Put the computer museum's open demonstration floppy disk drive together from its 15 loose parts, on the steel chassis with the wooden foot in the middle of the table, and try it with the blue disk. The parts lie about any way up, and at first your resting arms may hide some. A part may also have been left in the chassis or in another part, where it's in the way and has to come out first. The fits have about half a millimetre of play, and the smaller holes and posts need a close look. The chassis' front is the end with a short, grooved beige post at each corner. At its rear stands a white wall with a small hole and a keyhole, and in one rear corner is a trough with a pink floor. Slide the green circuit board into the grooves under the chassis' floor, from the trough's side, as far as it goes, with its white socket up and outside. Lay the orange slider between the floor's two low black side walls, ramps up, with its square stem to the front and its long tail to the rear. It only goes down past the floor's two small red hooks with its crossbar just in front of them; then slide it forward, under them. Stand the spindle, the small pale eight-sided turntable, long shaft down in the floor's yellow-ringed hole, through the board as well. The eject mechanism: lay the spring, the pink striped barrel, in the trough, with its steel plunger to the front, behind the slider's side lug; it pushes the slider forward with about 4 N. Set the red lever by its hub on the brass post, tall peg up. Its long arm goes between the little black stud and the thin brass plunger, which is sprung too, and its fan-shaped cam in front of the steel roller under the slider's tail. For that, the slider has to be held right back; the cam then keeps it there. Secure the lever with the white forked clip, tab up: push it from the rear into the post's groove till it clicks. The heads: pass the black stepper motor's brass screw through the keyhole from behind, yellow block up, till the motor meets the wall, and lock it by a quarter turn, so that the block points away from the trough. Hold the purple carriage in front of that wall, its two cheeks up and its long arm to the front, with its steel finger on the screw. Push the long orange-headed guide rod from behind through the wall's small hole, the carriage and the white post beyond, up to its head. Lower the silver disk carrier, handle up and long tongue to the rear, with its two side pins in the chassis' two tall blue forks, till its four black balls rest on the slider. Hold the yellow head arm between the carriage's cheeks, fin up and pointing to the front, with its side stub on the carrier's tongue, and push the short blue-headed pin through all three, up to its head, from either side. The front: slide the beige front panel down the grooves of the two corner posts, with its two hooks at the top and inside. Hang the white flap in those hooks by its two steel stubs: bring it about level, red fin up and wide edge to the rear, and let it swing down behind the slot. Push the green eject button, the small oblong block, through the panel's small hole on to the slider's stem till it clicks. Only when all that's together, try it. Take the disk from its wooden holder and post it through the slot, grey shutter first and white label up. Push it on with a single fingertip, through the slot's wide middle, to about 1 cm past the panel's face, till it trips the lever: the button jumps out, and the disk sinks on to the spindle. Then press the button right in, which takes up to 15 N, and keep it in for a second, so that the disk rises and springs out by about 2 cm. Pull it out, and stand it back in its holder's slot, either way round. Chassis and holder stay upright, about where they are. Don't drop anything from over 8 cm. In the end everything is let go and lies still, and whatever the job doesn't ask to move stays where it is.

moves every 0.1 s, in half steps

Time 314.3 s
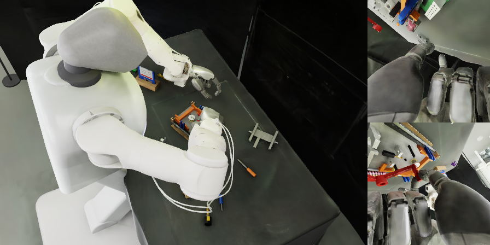C552 R515775462467586538430505429006e513692357 L535784502540579453576501565020e438699535

R470526566500470502496
R479534544500486500496
R488520521
R495502505
R500498502
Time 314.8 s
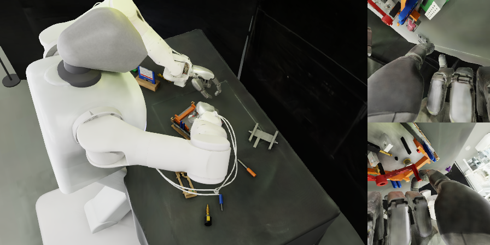C552 R511779470463586535438504422006e516695368 L535784502540579453576501565020e437699536

hold
L482480492494500499500
L464460486490498500500
L440468481474496502500
L419484472458494506500
L411502469452492507500
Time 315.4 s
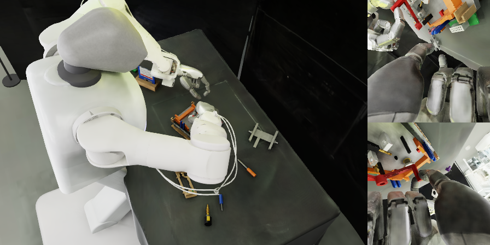C552 R511779470463586535438505422006e516695368 L520778495540566436574519565020e425698542

L410508467450494505500
L411518469452494505500
L415524470454492507500
L432544475468496505500
L451562483482498502500
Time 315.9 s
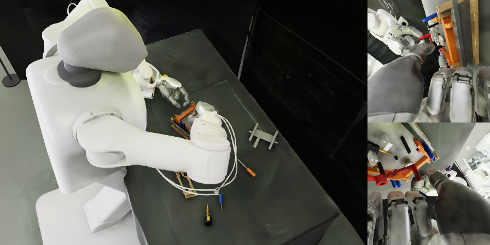C552 R511779470463586535438505422006e516695368 L500784488541540418570544557020e411707545

L475546481490498502500
L494528481
L502512489
hold
hold
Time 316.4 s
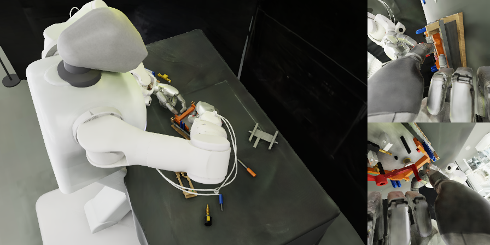C552 R511779470463586535438505422006e516695368 L497792485541537417569547555020e413713544

hold
L505498497
L508498492
L510500489
L510500489
L510500489
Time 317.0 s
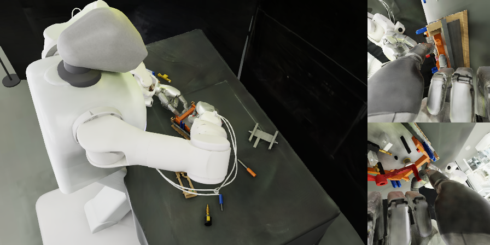C552 R511779470463586535438505422006e516695368 L499791483541537417569547555020e415713543

L510500489
L510498489
L512498489
L506498492
hold
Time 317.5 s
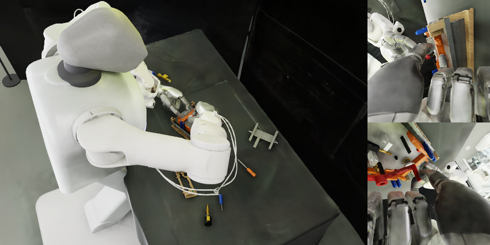C552 R511779470463586535438505422006e516695368 L501791481541537417569547555020e417714542

hold
hold
L501500498
L503500497
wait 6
R500504500
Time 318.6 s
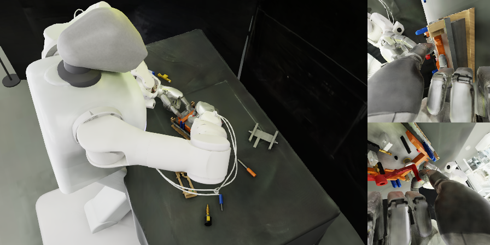C552 R511779470463586535438505422006e516695368 L502791481541537417569547555020e417714542

R500506500501500498496
R500506500501500496496
R498506500
R499506502501502498496
R498506500
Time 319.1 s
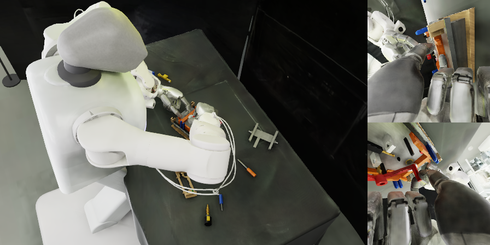C552 R512781470466587536437508423006e517696369 L502791481541537417569547555020e417714542

R498506500
R498506500
R498506500
R500506500
R500506500
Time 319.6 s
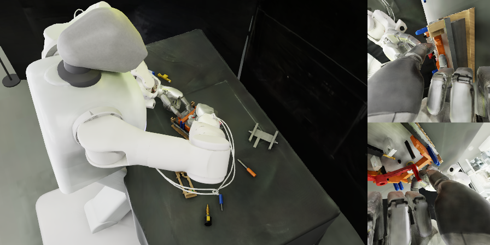C552 R512782470466587536437508423006e517697369 L502791481541537417569547555020e417714542

R498506500
R498506499
R500508498
R500508500
R500508500
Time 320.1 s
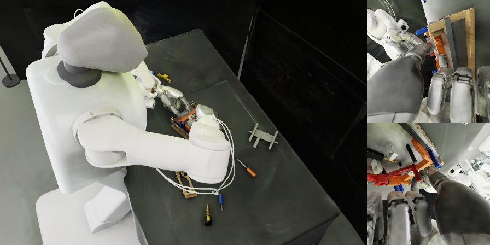C552 R511784470466587536437508423006e517698370 L502791481541537417569547555020e417714542

R500506500
R500504500
R500504500
R500506500
R500508500
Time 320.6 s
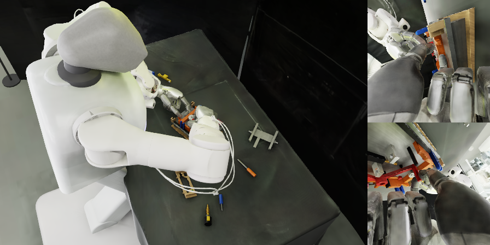C552 R511786470466587536437508423006e517699370 L502791481541537417569547555020e417714542

R500508498
R500506498
R500506500
R500508500
R500508500
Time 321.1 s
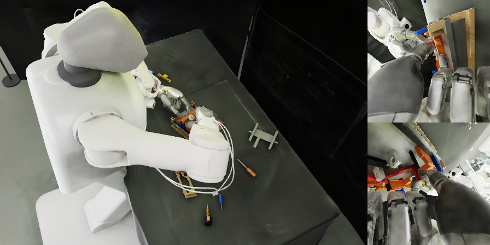C552 R511787470466587536437508423006e517700371 L502791481541537417569547555020e417714542

R500508500
R500506500
R500506500
R500504500
hold
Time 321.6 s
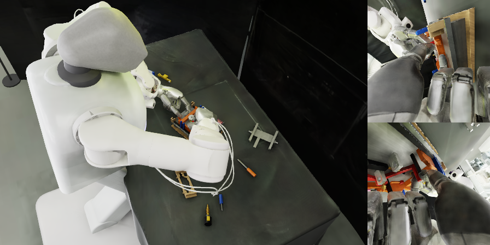C552 R511789470466587536437508423006e517701372 L502791481541537417569547555020e417714542

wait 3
R500500498500500500520
R500500498500500500520
R500500500500500500513
hold
hold
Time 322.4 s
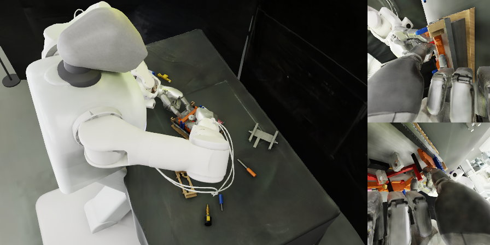C552 R512789470466587537437508423021e517701372 L502791481541537417569547555020e417714542

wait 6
L495500505
L490500511
L489500513
L486500511
L491500506
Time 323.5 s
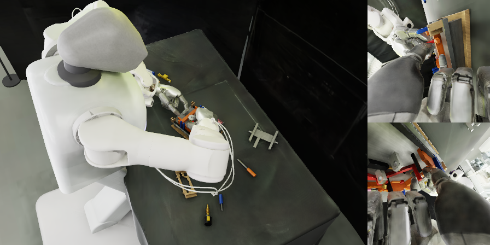C552 R512789470466587537437508423021e517701372 L500791483541537417569547555020e415713543

hold
hold
hold
R504480493 L498478500
R511458487 L498454500
R536454479497508497500 L491444490509510496514
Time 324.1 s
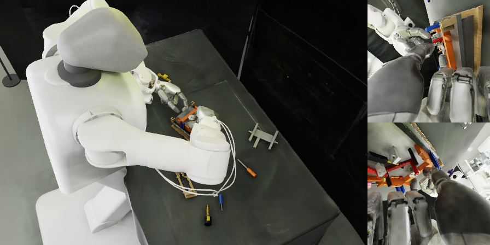C552 R513783468466587536437507423021e516697368 L498784482540538416570546554024e413709545

R553460471494516493500 L482440475517518492514
R575462462489526490500 L479460472528528489507
R592462454485530489500 L479484472540540487500
R596462453485532489500 L481496472541542484500
R596462453485532489500 L482502474541542484500
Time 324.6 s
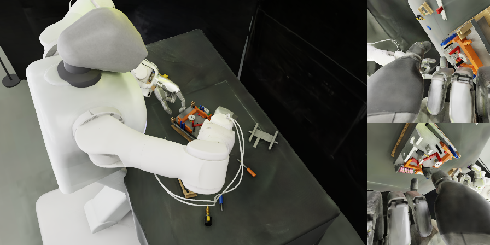C552 R535774456482594530420504440021e513688358 L492778474519561423590521538033e416698545

R594462453487530489500 L482504474541542484500
R594462453487532489500 L482504474541542484500
R575468462488526491500 L481504472543542484500
R557474472492518492500 L483502471543544484500
R532486486497510495500 L481504472541544484500
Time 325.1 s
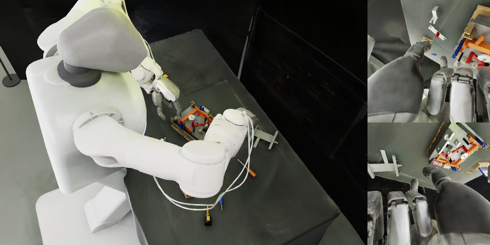C552 R553766447496597523410506458021e511683354 L487779467504584446600499505033e426688542

R510496498 L482504474541542484500
L482504474541542484500
R504498499 L481504472541542484500
R504498499 L478526468542540486500
L475548465540540487500
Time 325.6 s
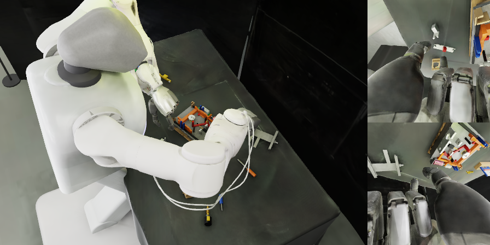C552 R554766446497597522409506459021e511683354 L481784458504599486591491459033e442678530

L476556469526528490500
L482556475515516494500
L491532488506508499500
L497508497
hold
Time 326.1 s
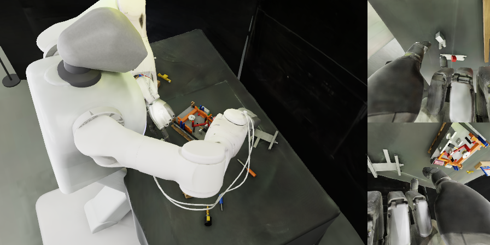C552 R554766446497597523409507459021e511683354 L478792454506600496585492448033e451682523

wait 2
L502522501500502500496
L505546505500504500500
L502542501
L500530500
L500524500
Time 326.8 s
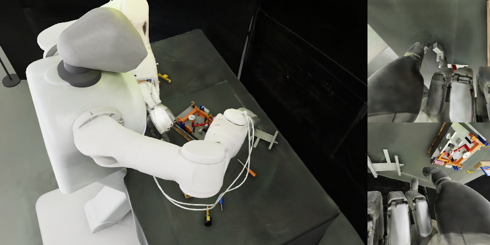C552 R554766446497597523409507459021e511683354 L479801455506600496584492447032e453689522

L500520500e496526507
L500512498500502500492e493520512
L500504500500502500492
L500502500500500500492
L500504500500500500495
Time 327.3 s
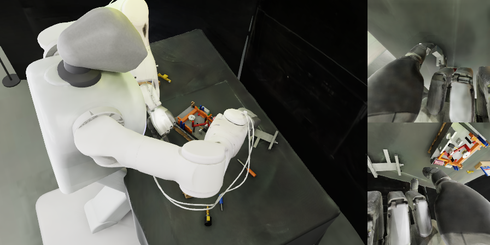C552 R554766446497597523409507459021e511683354 L479804455506600495584492446019e452692523

L500502500500500500482
L500500500500500500483
L500500502500500500485e492508510
L500500502500500500485e492508510
L500480500500498500485
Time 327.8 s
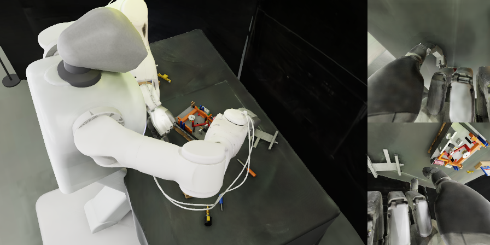C552 R554766446497597523409507459021e511683354 L479803455506600495584492446018e451692524

L500458500
L502454501
L502456501
L502474501
L502492501e490504511
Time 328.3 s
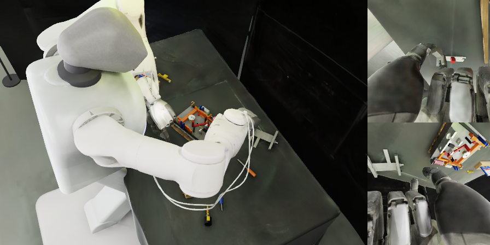C552 R554766446497597523409507459021e511683354 L479794455506600495584492447018e449685526

Le492508510
hold
hold
hold
hold
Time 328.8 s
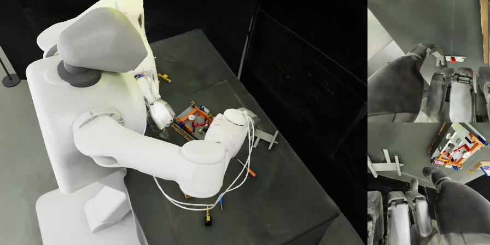C552 R554766446497597523409507459021e511683354 L479794455506600495584492447018e448686527

hold
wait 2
L509488504492486508490
L519476510483470516490
L526466514478458520490
L530460516474452522490
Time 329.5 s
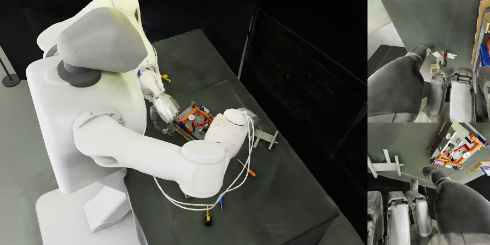C552 R554766446497597523409507459021e511683354 L483788457496598482595498470018e442686532

L531458517475450524490
L531460517475450524490
L531460517475452524490
L529460518475452524490
L529460518474452522490
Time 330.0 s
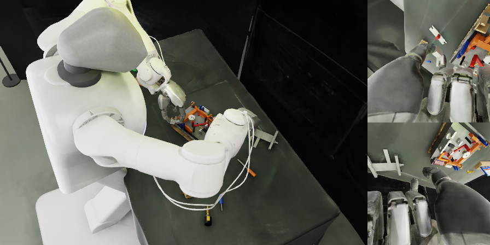C552 R554766446497597523409507459021e511683354 L491778461489590457598517510018e432686539

L529462518474452522490
L528462516475450524490
L528460516475450524490
L531460517475452524490
L531460517475452524490e490486502
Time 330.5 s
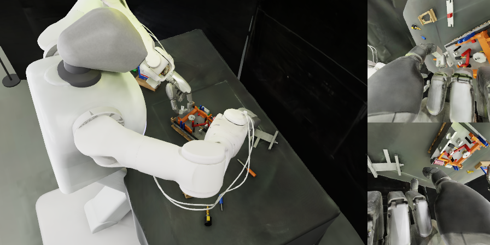C552 R554766446497597523409507459021e511683354 L499766465496574432577546545018e425688542

R476482514518498508500 L529460518474450522490e494478499
R453464527538498514500 L531460517474450522490
R436456535549498515500 L531460517475452524490
R427450540556496518500 L529462518475452524490e500480498
R425446540558496519500 L528462516475450524490e503472495
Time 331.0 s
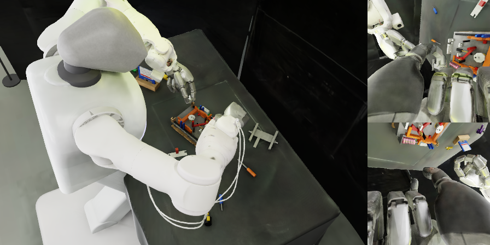C552 R539754455483578560409511460021e507689345 L508755470520554418532575557018e424684542

R425446540558496521500 L530458516475452524490
R427448540558496519500 L528460516475452524490
R427450540556496518500 L528462516476452522490
R440462532545496516500 L524470513480462519490e506474492
R453472525534496513500 L517476510483470516490e510466489
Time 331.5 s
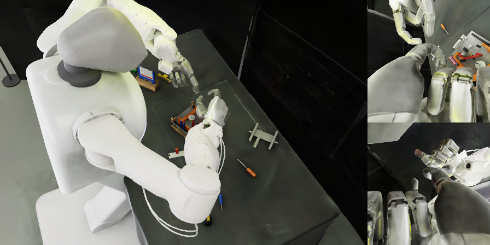C552 R521741466471536588408515464021e507697344 L515745474544542421493590544018e424681542

R475484514518498506500 L510484506493484506490
R493498504 L502498501
hold
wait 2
R496502507
R494504512
